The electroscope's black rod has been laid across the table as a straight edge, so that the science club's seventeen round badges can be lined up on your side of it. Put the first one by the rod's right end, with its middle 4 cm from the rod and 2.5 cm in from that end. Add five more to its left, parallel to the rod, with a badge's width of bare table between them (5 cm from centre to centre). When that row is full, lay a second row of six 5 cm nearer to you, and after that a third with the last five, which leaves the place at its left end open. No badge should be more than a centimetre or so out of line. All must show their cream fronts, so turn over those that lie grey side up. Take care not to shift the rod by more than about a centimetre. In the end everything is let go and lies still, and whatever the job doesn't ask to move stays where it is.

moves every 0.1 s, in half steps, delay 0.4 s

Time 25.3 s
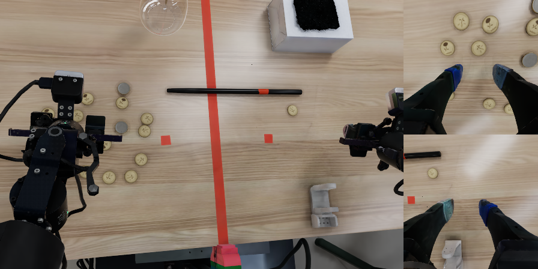C572 R616654290500587549600500500033e631594214 L483668287497592539600503501043e479593221

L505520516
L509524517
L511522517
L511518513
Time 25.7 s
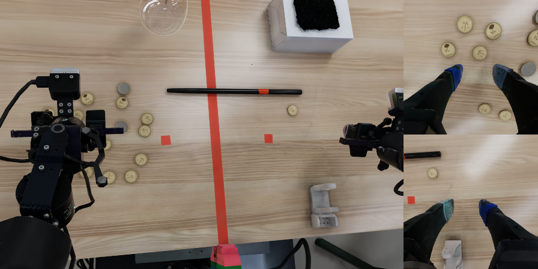C572 R616654290500587549600500500033e631594214 L482669289494592539600502510043e481595222

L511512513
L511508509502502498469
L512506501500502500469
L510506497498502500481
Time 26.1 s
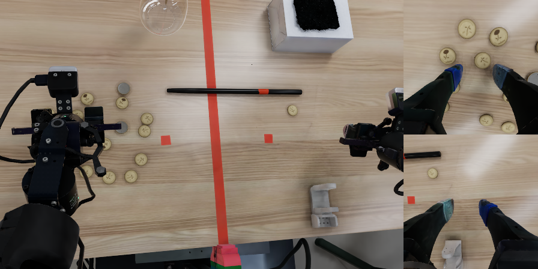C572 R616654290500587549600500500033e631594214 L482673291494592540599502511043e484596225

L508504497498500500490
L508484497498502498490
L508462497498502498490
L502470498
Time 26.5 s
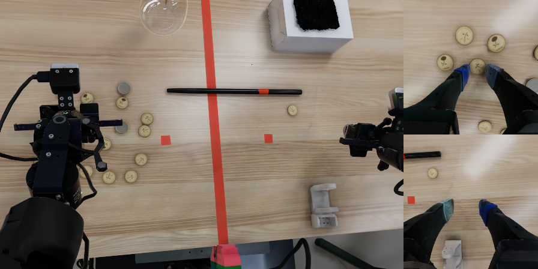C572 R616654290500587549600500500033e631594214 L482673294494591541599501511023e485596227

L492488497
L498504494
L500504496
L500502496
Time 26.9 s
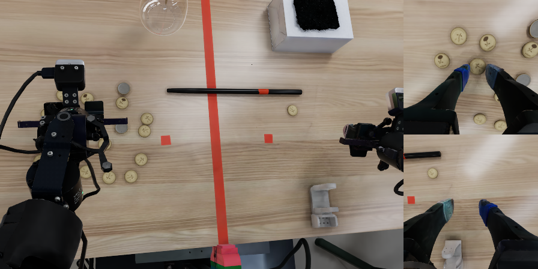C572 R616654290500587549600500500033e631594214 L484669294496591541600501509023e484596226

L502502496
L502502496
L500504496
L500502496
L502502496
L502502496
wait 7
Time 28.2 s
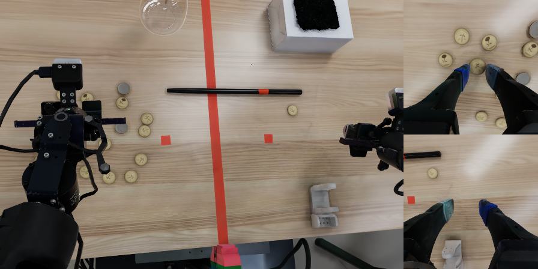C572 R616654290500587549600500500033e631594214 L483669293495591540600501509023e483595225

L512498499500502500490
L524494498500504500490
L543492495500510500490
L553494492500514500490
L563498487500516500490
L569500486498516502490
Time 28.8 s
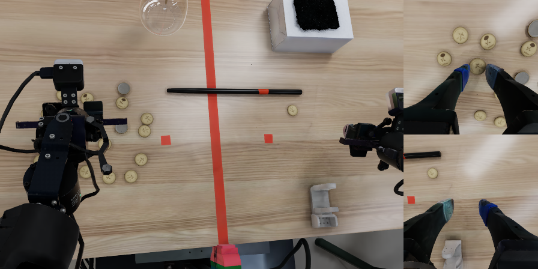C572 R616654290500587549600500500033e631594214 L485668293496591540600501510023e483595225

L575500486498518500490
L581500490500518498490
L579500490500516498490
L581502488500518498490
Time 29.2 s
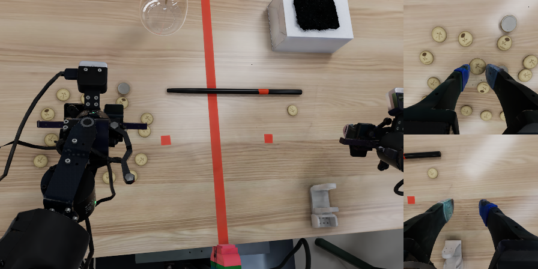C572 R616654290500587549600500500033e631594214 L494667292498591541600501503023e483596223

L581502488500518498490
L581502488500518498490
L581500490500518498490
L581500490500518498490
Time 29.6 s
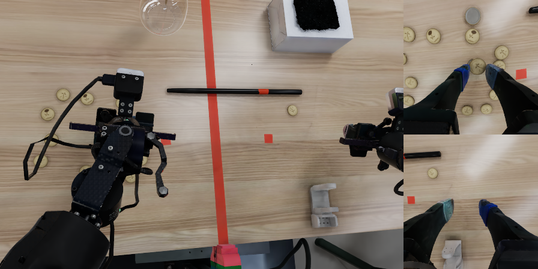C572 R616654290500587549600500500033e631594214 L507666290502591541600502493023e485598223

L581500492500516498490
L581498494502516498490
L583498497502518498490
L581498494502518500490
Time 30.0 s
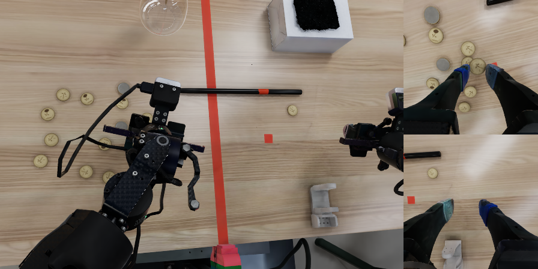C572 R616654290500587549600500500033e631594214 L520667287506592539598501482023e489600225

L576502500502516500490
L570508502500514498490
L560512505500512498490
L554514506502512498490e543510510
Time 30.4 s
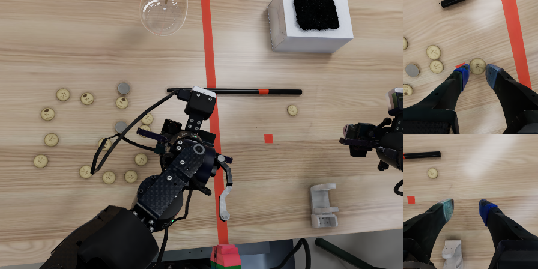C572 R616654290500587549600500500033e631594214 L534668285510592539596501472023e495602227

L539514511504508500490e538508507
L531516511502504498490
L519514508
L513510509
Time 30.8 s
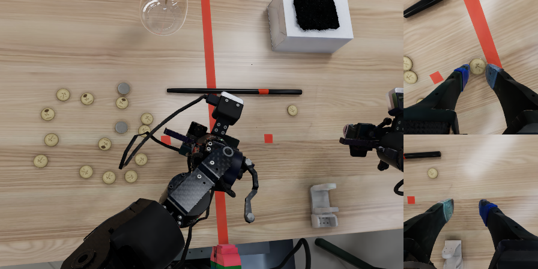C572 R616654290500587549600500500033e631594214 L545670285513592537594501465023e502604229

R488502499500496498500 L509502509
R474504496498492498500 L505500506
R452506494498486500505 L504500504
R436506495498482502505 L506500502
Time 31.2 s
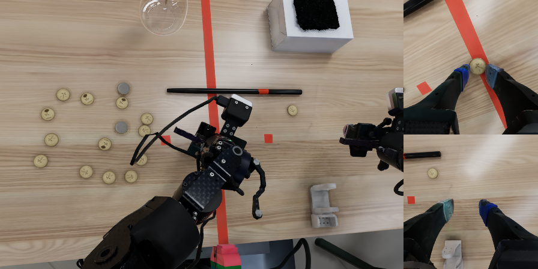C572 R616654290500587549600500500033e631594214 L549673285514592537593501463023e507605230

R424508494498480502505 L504500502500502500514
R422510492498478502500 L504500502500502500511
R420510492498478502500 L502490502500502500507
R420510492498478500500 L502482500
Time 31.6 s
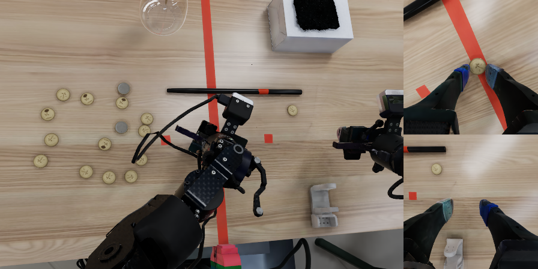C572 R612655289499588547600498506036e631595215 L550674286514592538593501462023e507605231

R418508493498478502500 L492474499502498500500
R420508492496478502500 L474476498502494502500
R422508492498478500505 L456484492502490500500
R422510492498476500505 L441490487500488500500
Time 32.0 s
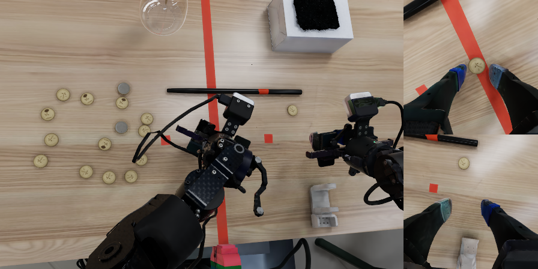C572 R598658287493589545598498520039e627598217 L550673286515592537592500462033e507605231

R423512490496476500500 L429496482500484502500
R424510492496478500500e457520517 L423498480500482502500
R422510492496478500500e455520514 L426500476498482502505
R423512490496478500500 L424500478500482502505
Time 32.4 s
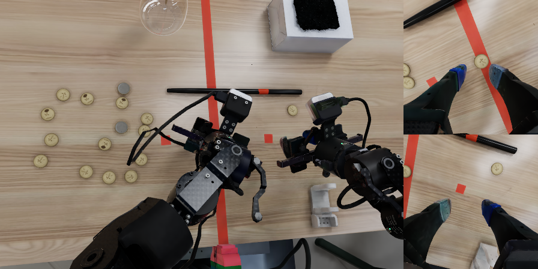C572 R583660285486590542594498535042e622601220 L546668286514591539594500466033e502604229

R430514494498480500500 L425498480500484502505
R434516497498482500500 L424498478500484502500
R444518499498486500500 L424498478500482502500
R450518502498486500500 L424498478500482502500e475488458
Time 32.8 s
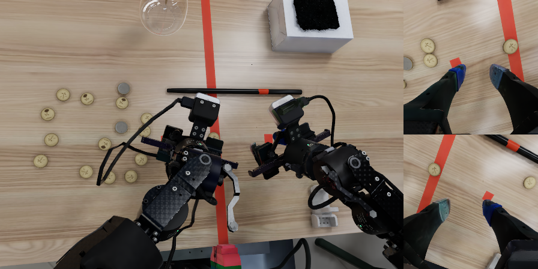C572 R569662282481591537587499549043e615604224 L533667282509591540598500478036e494603223

R463516505500490500500 L426498478500484502500e479488458
R473514508 L428500476498484502500
R483512509 L428502474498484502500
R487510507 L428498478500484502500
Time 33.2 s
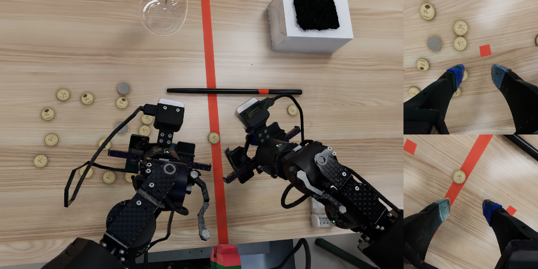C572 R557666281477592532581500558043e608606227 L519666279504591541600500490039e487600216

R492504505 L428498476500484502506
R494500504 L428498476500484502506
R494498504 L428500476500484502500
R494498504 L428500476500484502500
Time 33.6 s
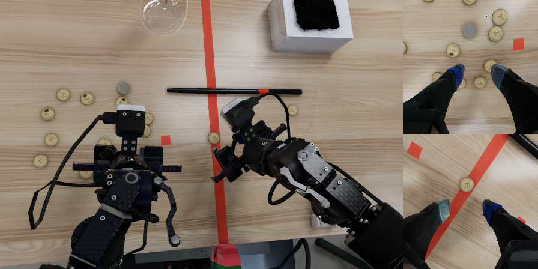C572 R553669282476592531580500561043e604606229 L505665275499591540600500502039e483598210

R494498504 L428500476498484502500
R492496503 L426500476498484502500
R492496503 L451500486500490502500e497492484
R492496501 L457504488500492502500e501498488
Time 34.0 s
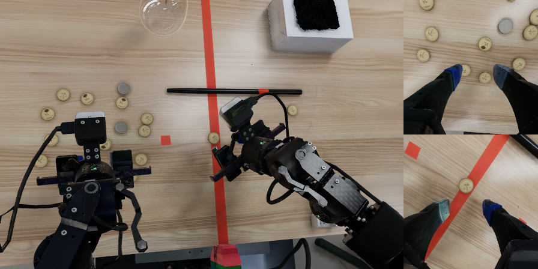C572 R553669282477592531580500561043e603606230 L492664272494591541599500514044e479594205

R494496502 L463508489498490500500
R494496502 L467510489498490500500
R494498502 L472510496500494500500
R494498502 L476510498500494500500
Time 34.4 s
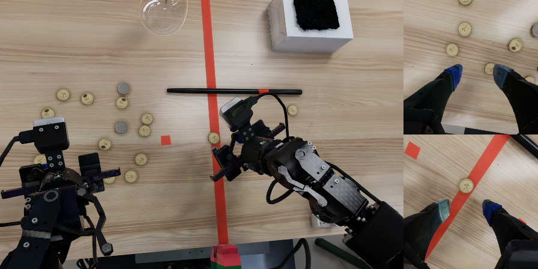C572 R553670282477592531580500561043e603606230 L481664269490591540597501523044e477591201

R494498502 L478510500
R494496502 L486504503
R494496502 L487504507502498500500
R494498502 L489506509
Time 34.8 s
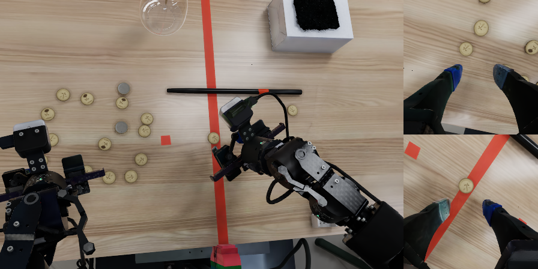C572 R553670282477592531580500561043e603606230 L475666267488592538596501529044e477590201

R494498502 L489510509502498500500
R494496502e503496510 L497510512
R494496502e503496510 L501510512
R496496504 L505508510
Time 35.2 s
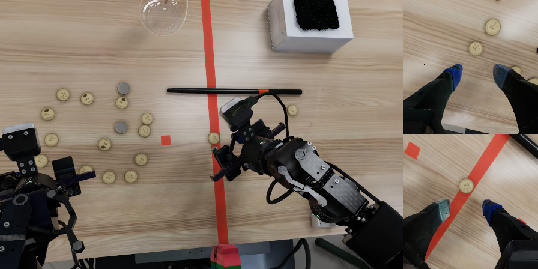C572 R553670282477592531580500561043e603606230 L471667266486592537595502530044e477591201

R500498506 L505504506
R498498504 L506502504
R496496504 L506502504
R496496504 L506502504
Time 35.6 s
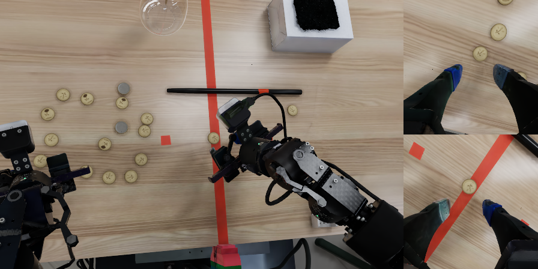C572 R552669282476592531579500561043e603606231 L469668267486592537595502532044e477592202

R498498504 L506502504
R498498504 L506502504
R496496504 L506502504
R496496504 L504502502
R496498504
R498498504
R498498504
R496496504
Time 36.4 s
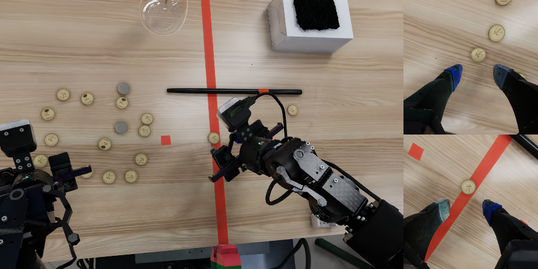C572 R552669282476592531579500561044e603606231 L470669268486592538595501532044e478592203

R493508509 L500510506
R489518515 L499518512
R487522515 L499522516
R483520515 L501520518
R487514511 L499514514
R489510507 L499510512
R492506503498498500468 L500506504500498500468
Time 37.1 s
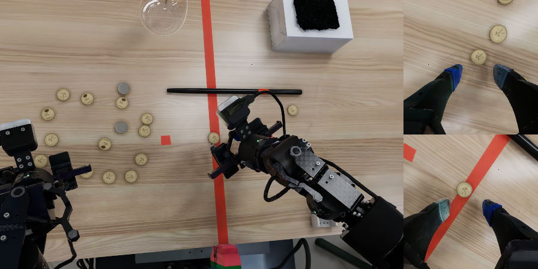C572 R553672284477592532579499561044e602606232 L470671269486592537595501531044e479594204

R496506498498498500468 L502506496498498500468
R496502496498498500480 L502504494498500500480
R496502494498498500489 L501504492498500500490
R496480494498498500489 L501484492498500500490
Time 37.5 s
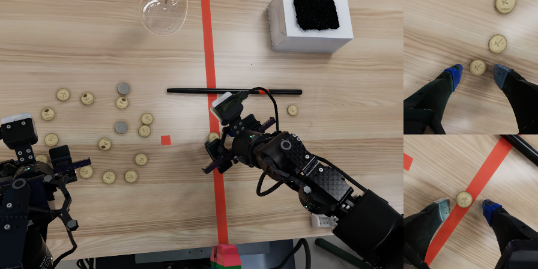C572 R551674287476591533579499561038e599606234 L469673272486591539595501531039e480595207

R495456494498498500489 L501462492498500500490
R494464500e519496508 L496468494
R494484502e511496509 L486484495
R500498500 L491498491
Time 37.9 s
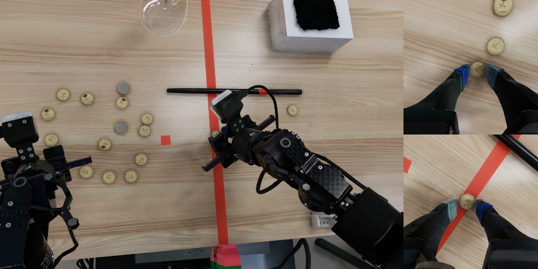C572 R551674287476592532579499561023e599606234 L470673273487591539595500531023e480595207

R500496506 L493500493
L494498500
L496498500
hold
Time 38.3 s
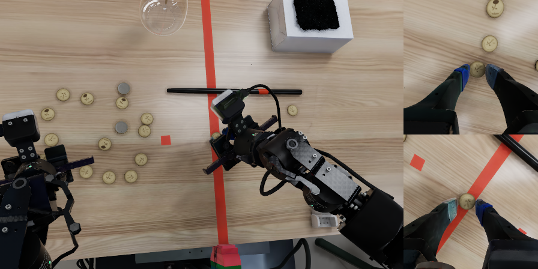C572 R550669285476592531579500562023e601605235 L471669272487591539595500530023e479594206

L496498500
L496498500
L496498500
L496498500
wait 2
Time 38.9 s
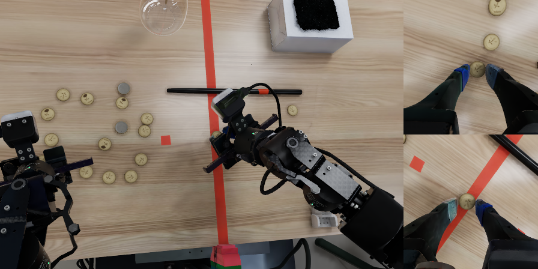C572 R550669286476592531579500562023e601605235 L470669272487591539595500531023e479593205

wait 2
L512496501500502500490
L526494504498504500490
L548494506500510500490
L561496509500514500490
L575496510500516498490
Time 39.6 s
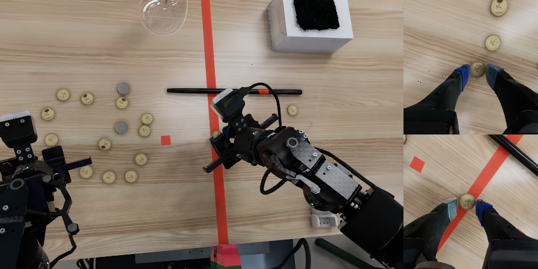C572 R550669286476592531579500562023e601605235 L470669272487591539595501531023e478593205

L584500509500516498490
L585498513500518498490
L587498515500518496490
L587496519502518496490
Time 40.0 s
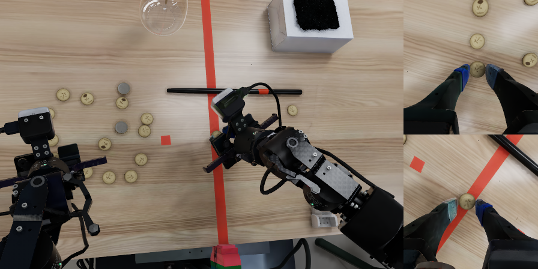C572 R550669286476592531579500562023e601605235 L477667273487591539596502526023e479594205

L587496519502516498490
R510498503500502500490 L587496517502516498490
R519496508 L587496517502518496490
R535494517500506500490 L587496517502518496490
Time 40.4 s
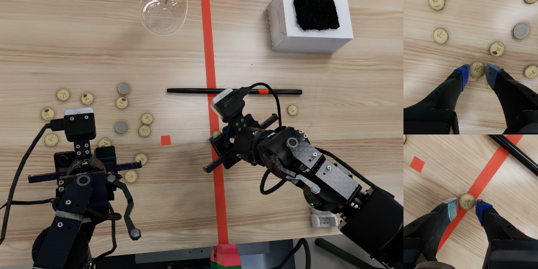C572 R550669286476592531579500562023e601605235 L491667274492592539599502516023e481596207

R544492522500508500490 L585496519502516498490e541526517
R554492526500510500490 L589496519502516496490e545528518
R556494527500510502490 L591498517502516494490
R556496529502510500490 L589500517502518496490
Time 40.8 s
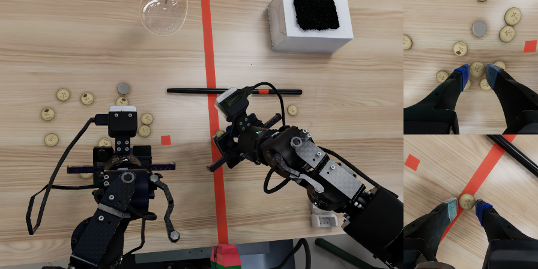C572 R552669287477592531579499561023e603605235 L506667276496592539600502505023e486600210

R558498529502510500490 L587500515500518498490
R556498529500510502490 L587498517500516498490
R562500529500512500490 L585498519502516498490e554518522
R554506528500510500490 L581502519502516498490e557516519
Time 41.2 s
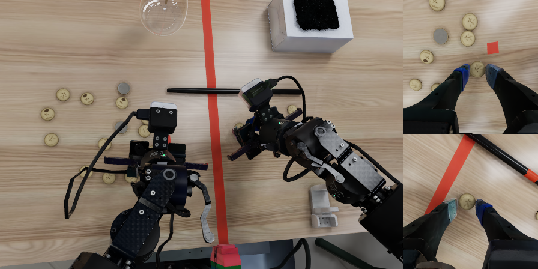C572 R563668291479592532583499556023e608603235 L520667278501592540600502495023e492604213

R548510528500510500490 L579510514500514496490
R538516525500508500490 L565512517500512498490
R532516525502506500490 L559512521502512498490
R519518518 L542512521504508498490
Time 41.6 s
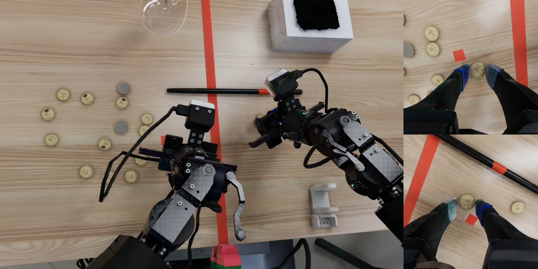C572 R574668296481592534586500551023e612602236 L534668280504592540599502484023e500606218

R511518515500504500490 L533512519502506498490
R497516512 L521510514
R493512507 L517508511
R494506504 L513502509
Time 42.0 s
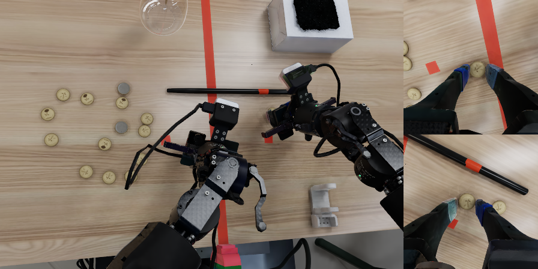C572 R582671301483592535588499547023e612601238 L544671282507592539598501479023e508608222

R494504502 L512500505
R494502502 L508500503
R494500500 L508500501
R494500500500500502514 L508500501500502498514
